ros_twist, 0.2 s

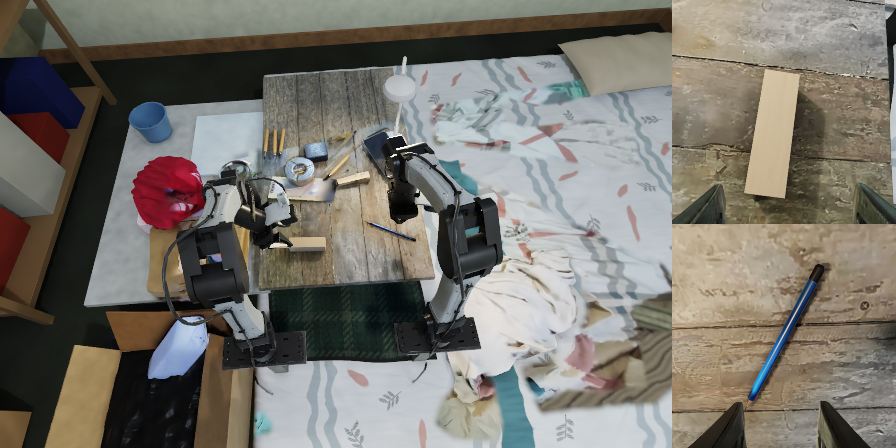R 308 -160 109, 1 -3 -100, -100 4 -1, 36. L 278 148 105, -2 -63 -78, -99 -8 9, 62. Camera -181 30 986, 48 -2 -88, -8 -100 -2

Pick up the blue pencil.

right_twist: {linear: {x: 0.001, y: 0.015, z: -0.125}, angular: {x: 0.02, y: 0.07, z: -0.27}}
right_gripper: {position: 0.036}
left_twist: {linear: {x: -0.004, y: -0.012, z: -0.108}, angular: {x: -0.02, y: 0.00, z: -0.16}}
left_gripper: {position: 0.062}
